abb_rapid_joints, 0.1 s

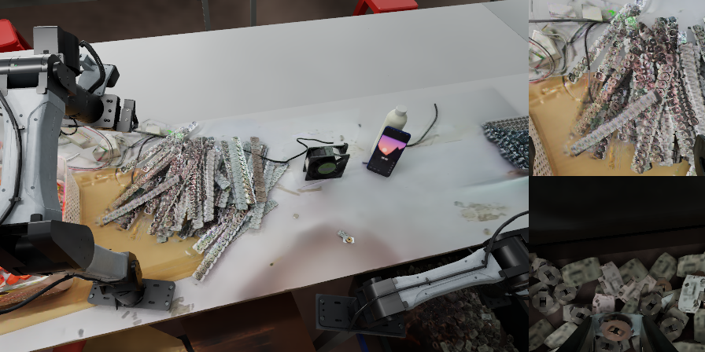R joints -72 155 89 -8 1 6, 143 -733 -196, 6 -26 -96, -98 -20 0, 29. L joints 12 77 99 -83 6 11, 280 321 323, 49 0 -87, 0 -100 0, 98. Camera -192 -39 842, 57 3 -82, 8 -100 3
T_ROB_R: MoveAbsJ [-71.9,155.3,88.7,-8.0,1.5,6.1], vmax, fine, tool0;
T_ROB_R: g_MoveTo 29.1;
T_ROB_L: MoveAbsJ [12.4,77.4,99.4,-83.1,6.1,10.8], vmax, fine, tool0;
T_ROB_L: g_MoveTo 98.2;

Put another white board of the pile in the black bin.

T_ROB_R: MoveAbsJ [-71.7,158.8,90.0,-5.3,1.4,6.3], vmax, fine, tool0;
T_ROB_R: g_MoveTo 24.2;
